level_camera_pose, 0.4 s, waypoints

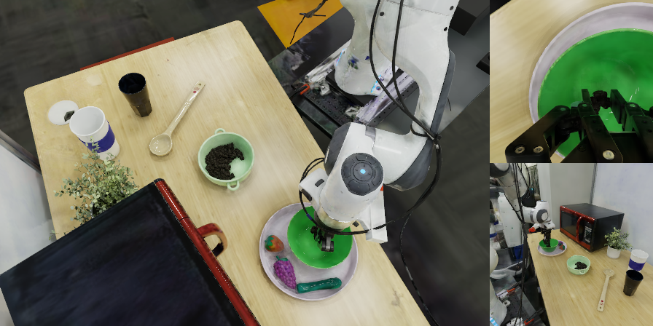R 181 886 255, -2 100 0, -10 0 -100, 28. Camera 940, -1 89 45, 100 1 0
R545721314498600500490500400028

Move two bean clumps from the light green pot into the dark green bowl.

R545727312500600500490500401000
